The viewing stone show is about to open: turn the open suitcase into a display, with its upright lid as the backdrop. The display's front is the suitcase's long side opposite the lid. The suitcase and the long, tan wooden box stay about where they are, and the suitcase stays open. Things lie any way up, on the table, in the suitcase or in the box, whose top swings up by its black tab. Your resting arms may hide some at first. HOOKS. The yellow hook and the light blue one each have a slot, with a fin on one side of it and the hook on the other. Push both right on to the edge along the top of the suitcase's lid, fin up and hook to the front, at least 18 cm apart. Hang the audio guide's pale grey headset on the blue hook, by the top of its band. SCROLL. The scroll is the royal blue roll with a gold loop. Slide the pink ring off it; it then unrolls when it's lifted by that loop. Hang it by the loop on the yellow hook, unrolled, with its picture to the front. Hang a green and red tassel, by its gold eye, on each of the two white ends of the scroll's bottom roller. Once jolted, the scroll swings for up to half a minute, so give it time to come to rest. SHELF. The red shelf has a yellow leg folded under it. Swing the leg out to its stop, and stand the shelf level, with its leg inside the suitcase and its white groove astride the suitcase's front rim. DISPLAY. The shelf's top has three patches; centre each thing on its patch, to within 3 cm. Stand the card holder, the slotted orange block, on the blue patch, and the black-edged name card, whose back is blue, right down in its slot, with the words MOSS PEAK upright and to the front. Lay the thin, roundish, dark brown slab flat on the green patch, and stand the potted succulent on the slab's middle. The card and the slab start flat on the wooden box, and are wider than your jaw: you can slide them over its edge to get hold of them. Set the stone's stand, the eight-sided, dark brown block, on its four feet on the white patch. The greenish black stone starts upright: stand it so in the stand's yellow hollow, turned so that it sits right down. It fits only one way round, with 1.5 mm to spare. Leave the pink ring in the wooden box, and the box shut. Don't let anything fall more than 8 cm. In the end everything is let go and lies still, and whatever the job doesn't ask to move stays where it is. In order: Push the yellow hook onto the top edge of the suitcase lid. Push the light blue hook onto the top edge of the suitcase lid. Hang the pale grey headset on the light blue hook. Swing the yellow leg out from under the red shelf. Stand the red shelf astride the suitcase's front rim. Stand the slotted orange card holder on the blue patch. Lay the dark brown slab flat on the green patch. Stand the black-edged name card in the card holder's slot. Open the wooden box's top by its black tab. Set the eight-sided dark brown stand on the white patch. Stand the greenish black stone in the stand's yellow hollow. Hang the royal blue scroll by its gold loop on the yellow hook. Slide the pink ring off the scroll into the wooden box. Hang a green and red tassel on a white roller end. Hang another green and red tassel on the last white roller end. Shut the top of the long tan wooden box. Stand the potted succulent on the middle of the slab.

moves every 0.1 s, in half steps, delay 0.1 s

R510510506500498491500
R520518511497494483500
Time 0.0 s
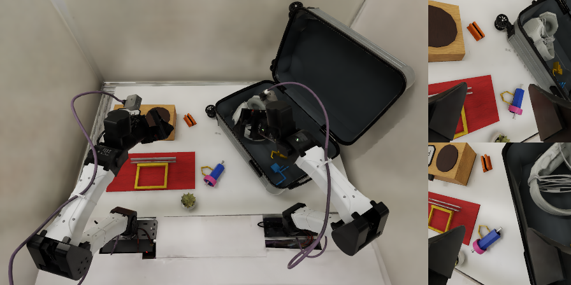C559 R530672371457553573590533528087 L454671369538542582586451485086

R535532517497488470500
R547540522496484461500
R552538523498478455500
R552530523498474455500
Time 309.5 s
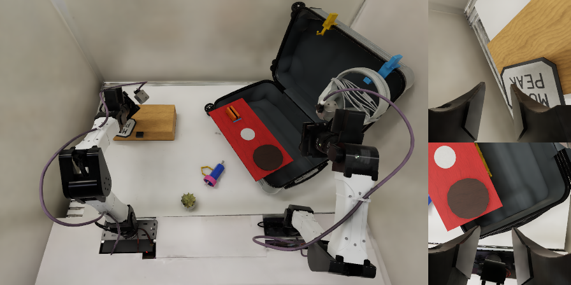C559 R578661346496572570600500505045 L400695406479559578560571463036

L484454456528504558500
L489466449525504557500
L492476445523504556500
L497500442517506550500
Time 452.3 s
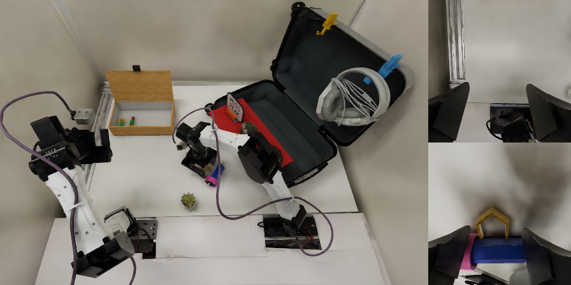C559 R494733355496600496551505586072 L406669341496574567600500506080

R504514491
R504514491
R504512491
R500506496
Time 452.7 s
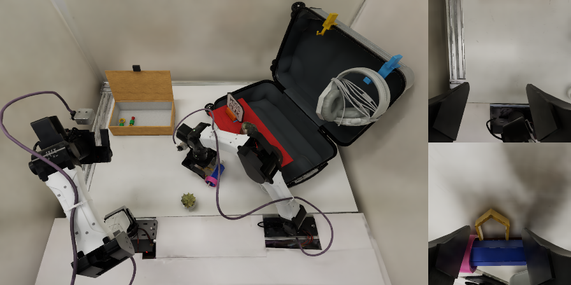C559 R495735354497600495551506586072 L406669341496574567600500506080

hold
hold
R497500499498500501460
R497500499498500501460
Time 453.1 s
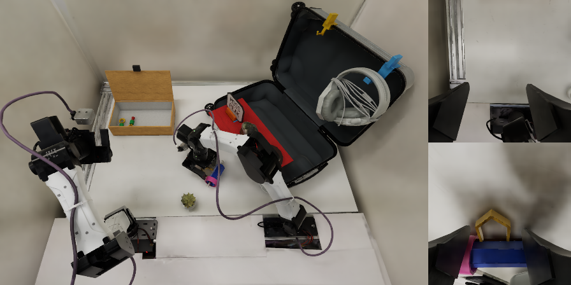C559 R495735354497600495551506586061 L406669341496574567600500506080

R499500498500500500460
R500500500500500500460
R500500500500500500460
R500500500500500500460
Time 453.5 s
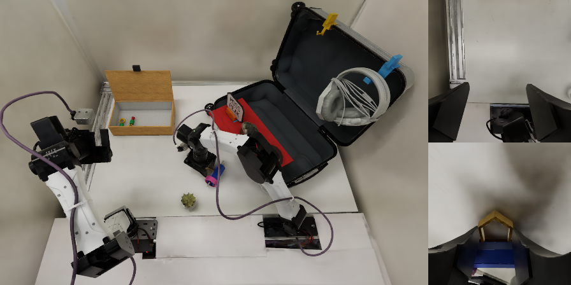C559 R495735354496600495551506586043 L406669341496574567600500506080

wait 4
R501482502493500504490 L508512509496510498500
R502466503488502507490 L514526517494518494500
R494440506483504514490 L526546529491532489500
R487416510480506521490 L538562538491544484500
R473406518487512526490 L544568546492554482500
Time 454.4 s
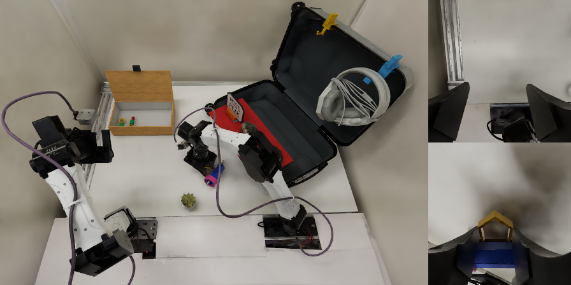C559 R493731355491599490553514583043 L407674343504577563600496498080

R464404518496518530490 L550566548497558479500
R454412517505524529490 L553564546502558478500
R445412517512530530490 L557560544508558477500
R435406528520536535490 L562560541510560476500
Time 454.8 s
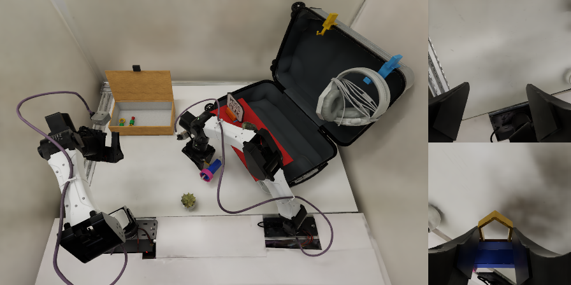C559 R490726357482598488560521577043 L412686349527579555595485474080

R426400540527540540490 L561560539512558473500
R423402546533542541490 L565560537516558471500
R425414547533544539490 L567558533517556470500
R429432545535544533490 L572558530522556469500
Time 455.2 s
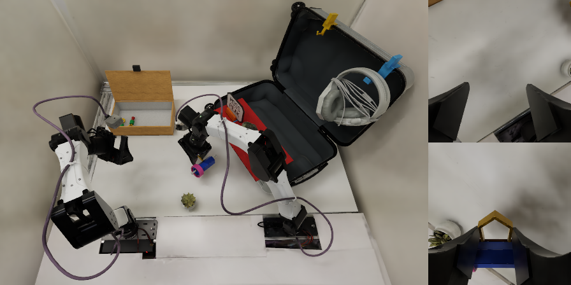C559 R481718362467595502571523566043 L419697354549574546584474452080

R431446544533544530490 L573556528525554467500
R429454549535546529490 L574554525530552467500
R430454556536548528490 L573552523533550465500
R432460562541548523490 L572548521539548467500
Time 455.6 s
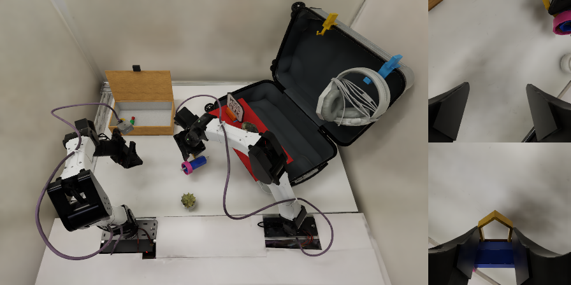C559 R474719366463591518581522554043 L427708357568563538566469432080

R435466564543546519490 L571544520540546466500
R450470554536534514490 L556524514535534473500
R457486550533530506490 L553516512535530476500
R464498550531528498490 L549510509536526478500
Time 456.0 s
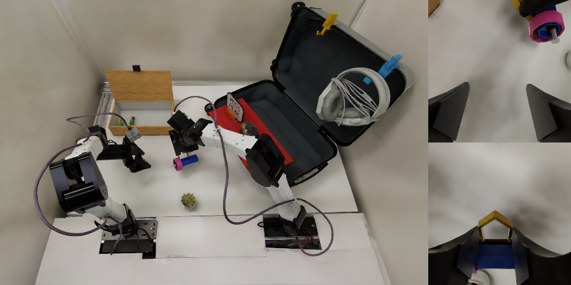C559 R467718371464586536588519543043 L434716360580551532550474417080

R464498550532526496490 L550512506531524478500
R466482542528520500490 L540510502521518481500
R470470540528516500490 L537502500520516482500
R472464539526516501490 L532498500518514483500
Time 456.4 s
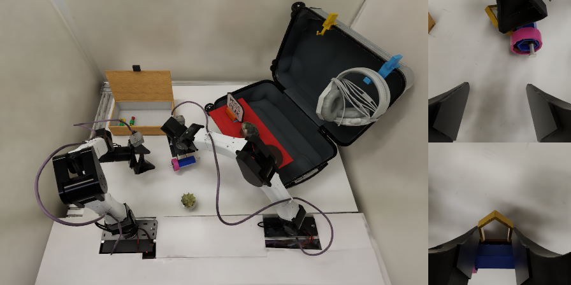C559 R465724374473585544593511536043 L438719362585544531541483410080

R471466542526516501490 L535500496515514482500
R478476533524514498490 L533504493512512484500
R484482525520514495490 L533502493512512484500
R484480525520512495490 L533500493510512485500
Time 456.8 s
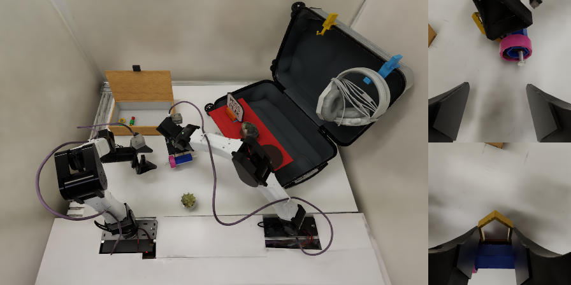C559 R462725377477582551594507532043 L440721363587540530537490408080

R484476525520512495490 L532500491509512483500
R488470523518510499490 L526498490506510485500
R491468521516508500490 L524494489501506486500
R495468516514506501490 L523490487499504487500
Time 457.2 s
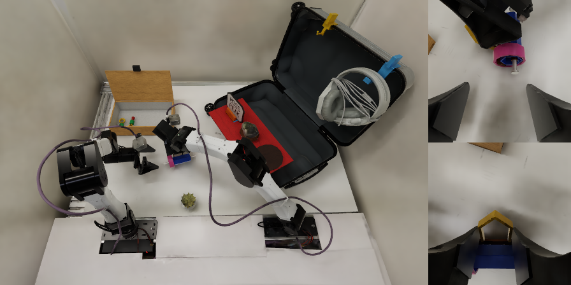C559 R461726379480581555595504530043 L441723364588538528533494406080

R493466516513506502490 L522490485498504488500
R493466516513504502490 L521490484497504486500
R492466514513504502490 L519488485497504486500
R491470512511504503490 L517490486495502487500
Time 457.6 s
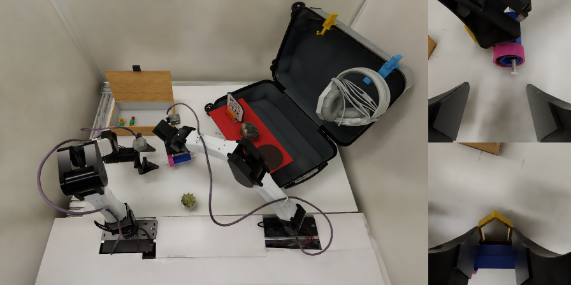C559 R461725380481580557596503528043 L442722364589535529532496405080

R493476508508502502490 L513494486492502491500
R496486505 L510498490494500494500
R499494503 L503500494
R500496500
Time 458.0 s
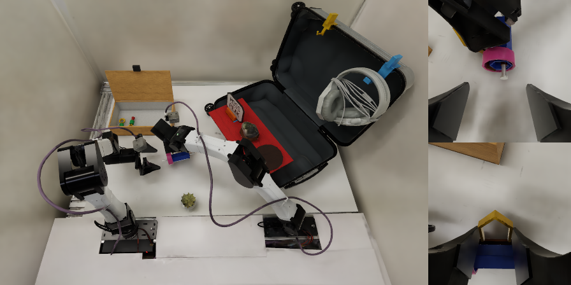C559 R460723380481578560596502528043 L444721362591532527531492405080

R500496500
R500496500
R500496500
R500496500
R500496500
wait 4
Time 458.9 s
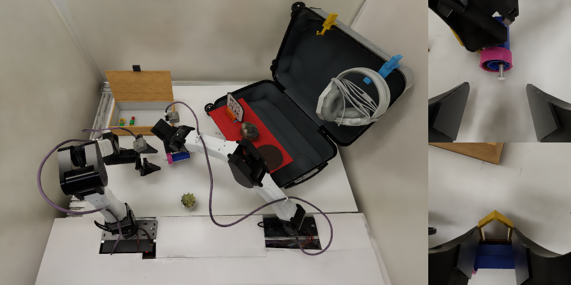C559 R460723381481578560596502528043 L444721362591532527531492405080

hold
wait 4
L505506504
L511512507
R500496500 L517518509
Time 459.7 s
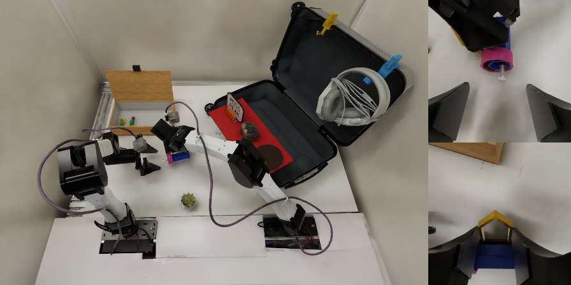C559 R460723380481578560596502528043 L444721363591532527531492405080

R497494499 L523522508
R497494499 L525522511
R497494499 L524518514
R498494501 L523514517
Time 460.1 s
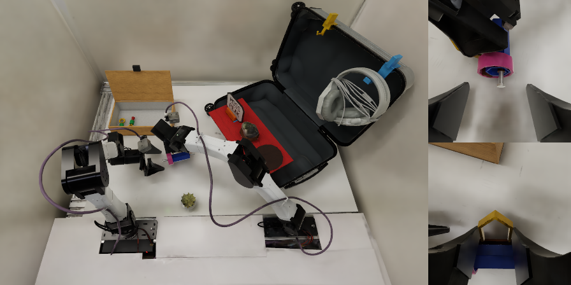C559 R460723380481578560596502528043 L449724363591531526530491405080

R498494501 L519510517
R498494501 L514508517
R498494501 L510508517502496503500
R498494501 L509508516
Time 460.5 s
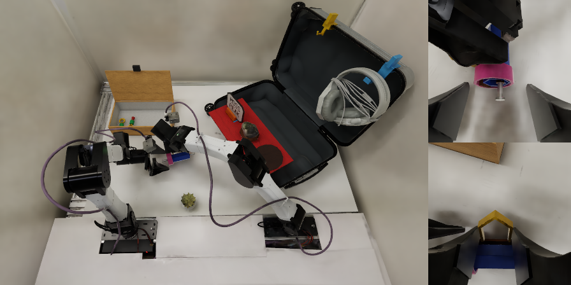C559 R460723380481578559596502528043 L453725364592530525529490405080

R498496501 L510510513
L508512509
L502510508500496504500
L498510508500496504500
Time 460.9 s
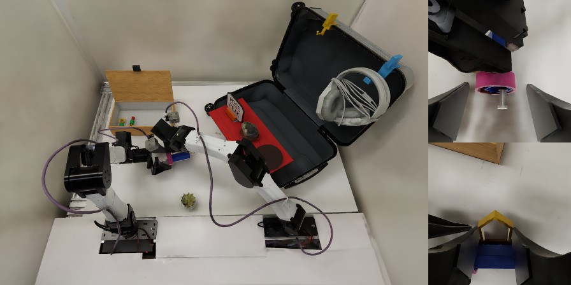C559 R460723380481578559596502528043 L455725365592530525529490405080

L496510505500496504500
L495510503500496504500
L495512503
L497510502
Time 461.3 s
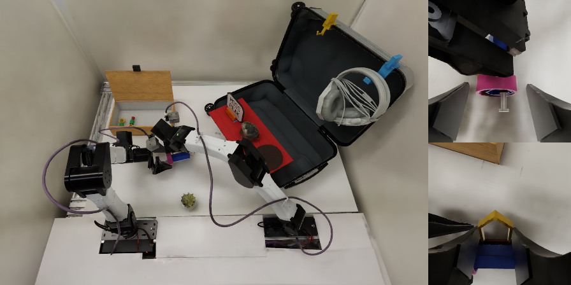C559 R460723380481578559596502528043 L455726366592530526530491405080

L497506502
L498506501
hold
hold
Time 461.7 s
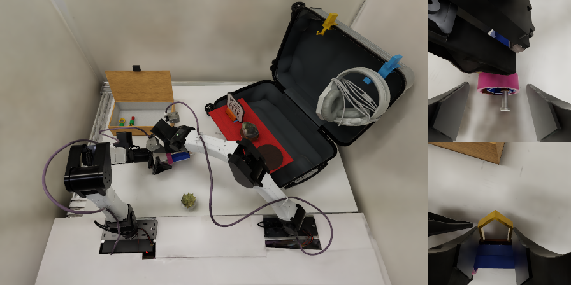C559 R460723380481578560596502528043 L454726366591532527531492405080

L501502497500500500460
L501502497499500498460
L501502497499500498460
L500500500499500498460
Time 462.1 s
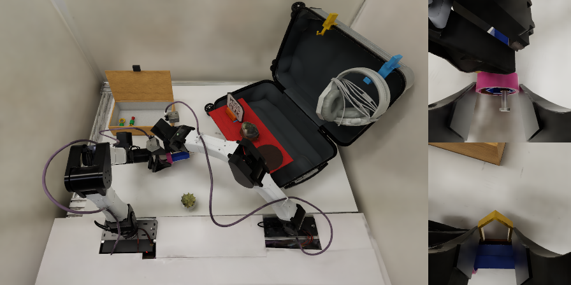C559 R460722381481578560596503528043 L454727366591532527531492405056

L500500500500500500460
L500500500500500500460
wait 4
L489500497
L478500494
L462500489
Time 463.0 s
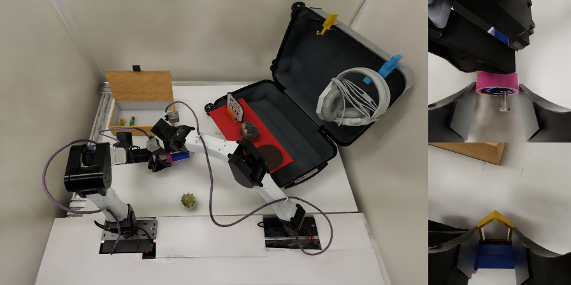C559 R460723380480578559596503528043 L454727366591532527531492405056

R504500502 L451500486
R505500502 L445496488
R505500502 L445496485
R504502502 L449492483
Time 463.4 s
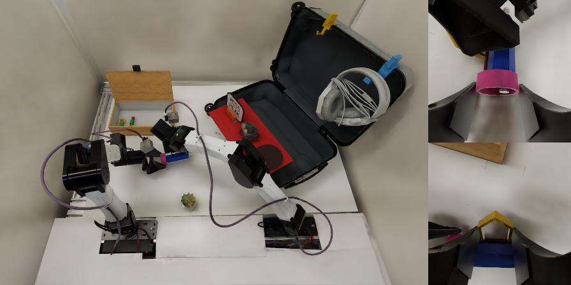C559 R459722380480578559596503528043 L446728364590532528533489406056

R504502500 L454486480
L457466481505504502490
L460452481505502502490
L466436476
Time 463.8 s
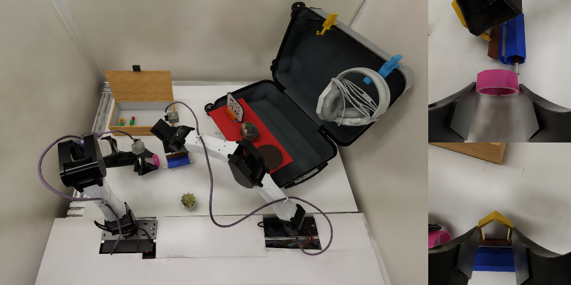C559 R460722380480578560596503528043 L439726362590532529533491406056

L467426475501502502490
R502504499 L468416477500500504490
R502504499 L470408476
R502490499507500501490 L481426479
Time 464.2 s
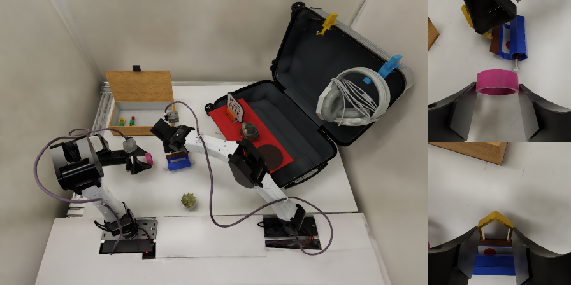C559 R460722380480578560596503528043 L433718361589533530535492407056

R502476499513500502490 L490450483
R504452500525500507490 L500472484
R499432503536502512490 L500478488
R493420504543502515490 L498480492
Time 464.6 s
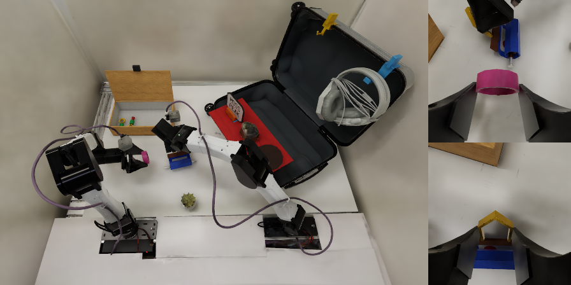C559 R463717380480574565596501528043 L433714359589533530534492406056

R483412507548500519490 L497480495
R481412511549502521490 L498480497
R485416513548502519490 L497484499
R486414515548504519490 L499490498
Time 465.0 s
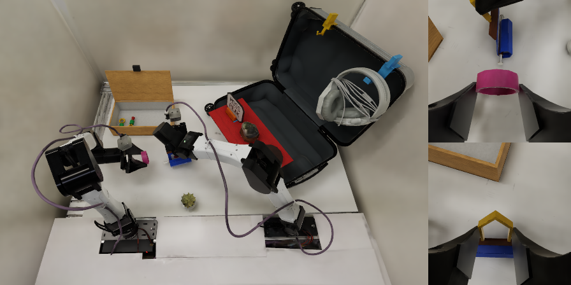C559 R462705379475558578595502530043 L432712359590534529534492406056

R486412512550504520490
R487410510550504520490
R488408507550502520490
R486406508550502523490
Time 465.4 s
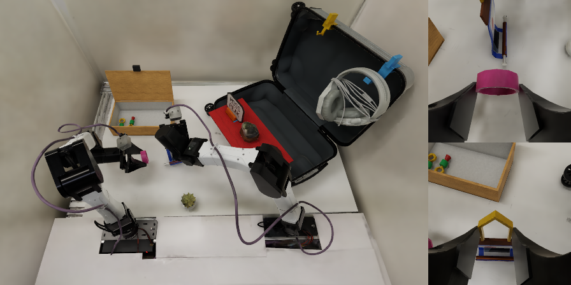C559 R462693379471538588595501531043 L432712358589534529534492406056

R489406509550502523490
R490428506536502519490
R489432504533502518490
R489436501530502517490
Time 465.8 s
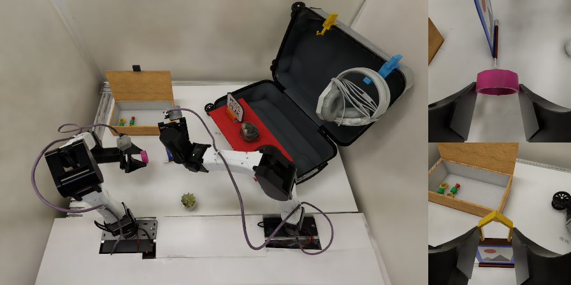C559 R461683380469520593595501531044 L432712358589534529534492406056

R492440498530502517490
R493454495524500514490
R493458495521500513490
R493462495519498512490
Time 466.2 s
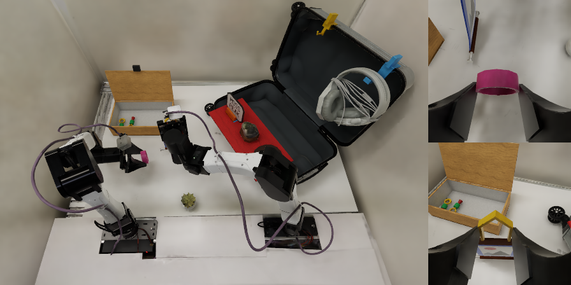C559 R461676381470508595595501530044 L432712358589534529534492406056

R493466495519498512490
R492468493516498512490
R492470493516498512490
R491472492515496510490
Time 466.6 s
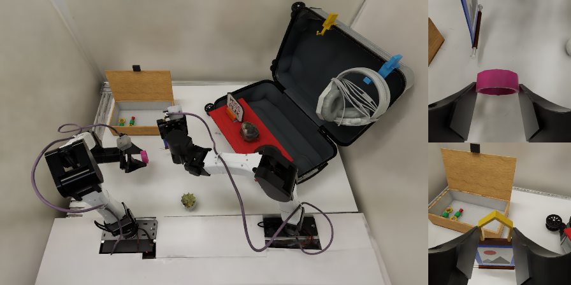C559 R461672381470501596595502530044 L432712359589534529534493406056

R491476492515496510490
R491484492511496507490
R490490490508496507490
R488496491506496506490
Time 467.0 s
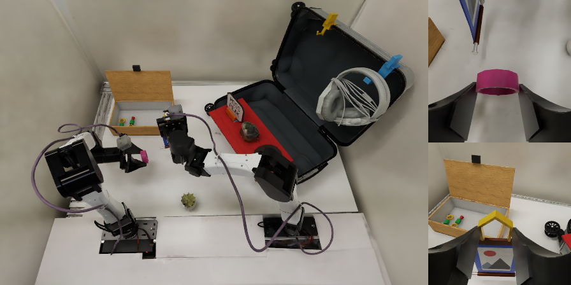C559 R461669381471496595596502529044 L432712359589534529534493406056

R488500491504496507490
R489502493503496505490
R489504493503494505490
R489506493502494503490
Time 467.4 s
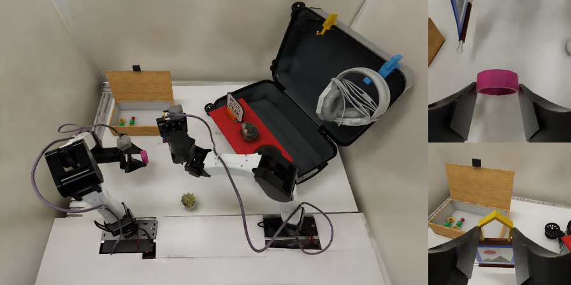C559 R461668381471494595595504530044 L432712359589534529534493406056

R490508494
R492506498
R493506499
R494508501
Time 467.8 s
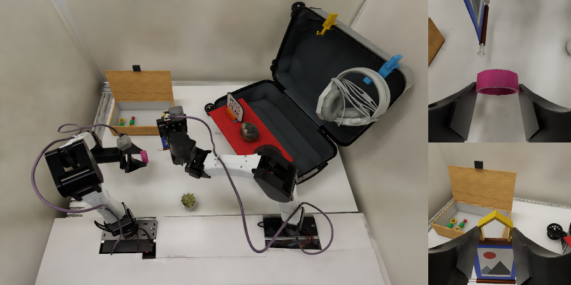C559 R461667380470493595595505530044 L432712359589534529534493406056

R496510500
R497510502
R498510501
R498510501
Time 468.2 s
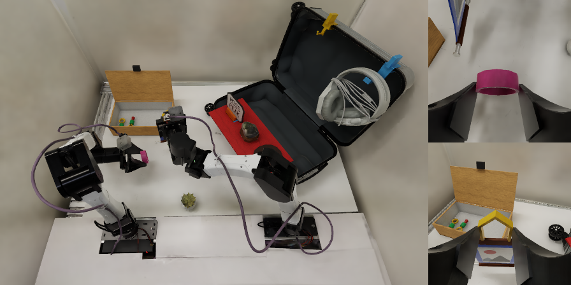C559 R460667380469492595595505532044 L432712359589534529534493406056

R499510503
R499510503
R499508503
R499508503
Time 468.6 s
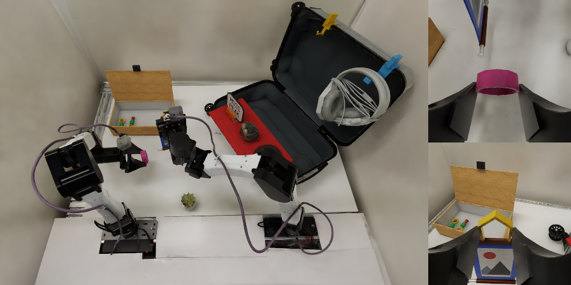C559 R460667380469492595595505532044 L432712359589534529534493406056

R499508503
R499508503
R499508503
R498508501
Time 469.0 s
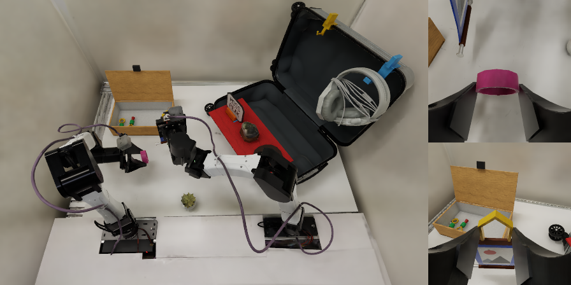C559 R460668380469493595595505532044 L432712359589534529534493406056

R500504500
hold
hold
hold
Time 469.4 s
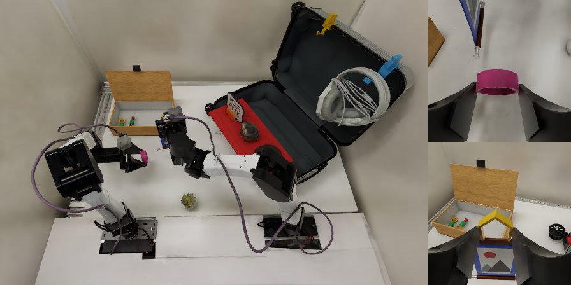C559 R460668380469493595595504532044 L432712359589534529534493406056

hold
hold
hold
hold
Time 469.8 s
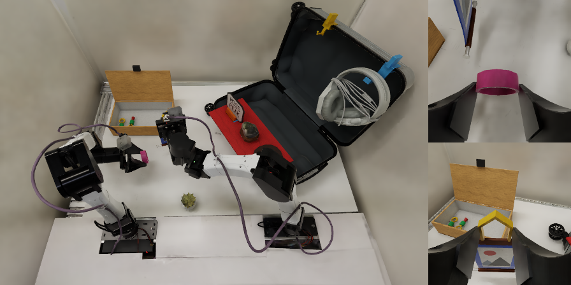C559 R460669380469493595595504532044 L432712359589534529534493406056

hold
hold
hold
hold
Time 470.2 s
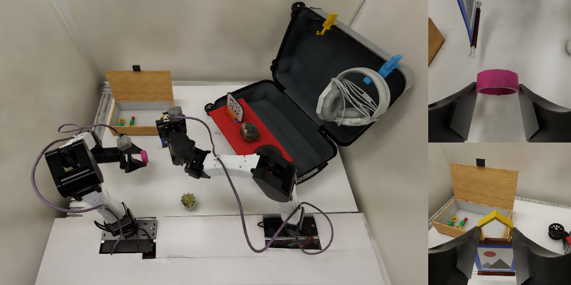C559 R460669380469493595595504532044 L432712359589534529534493406056

hold
hold
hold
hold
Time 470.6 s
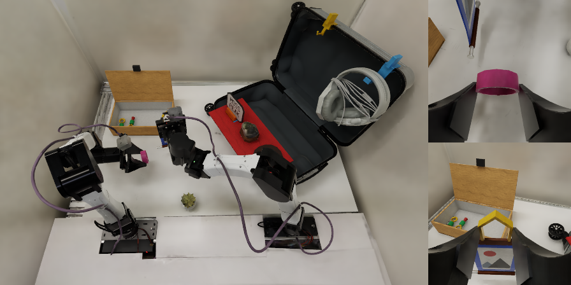C559 R460669380469493595595504532044 L432712359589534529534493406056

hold
hold
hold
hold
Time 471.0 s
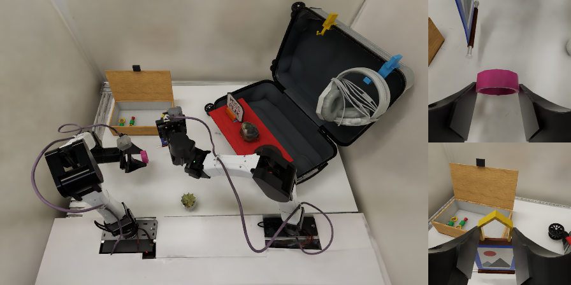C559 R460669380469493595595504532044 L432712359589534529534493406056

hold
hold
hold
hold
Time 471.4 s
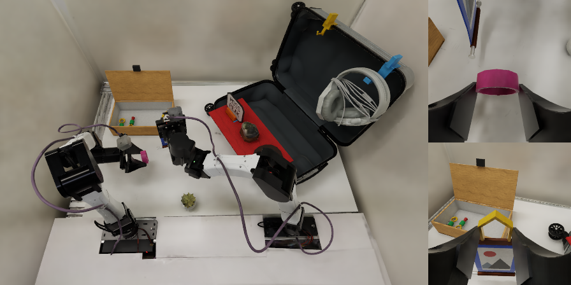C559 R460669380469493595595504532044 L432712359589534529534493406056

hold
hold
hold
hold
